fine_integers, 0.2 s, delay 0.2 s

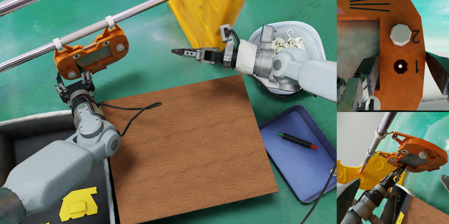R 600 -65 316, 42 90 -13, 43 -33 -84, 100. L 663 233 207, 89 22 -40, -25 97 -2, 55. Camera 114 61 1193, 35 -8 -94, -21 -98 0
59984,-6487,31574,-17589,-1046,-7397,10034,66300,23270,20727,-2626,19644,1391,5487

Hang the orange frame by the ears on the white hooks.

60000,-6494,31586,-17603,-1056,-7411,10034,65501,23180,20194,-2628,19610,1371,4078
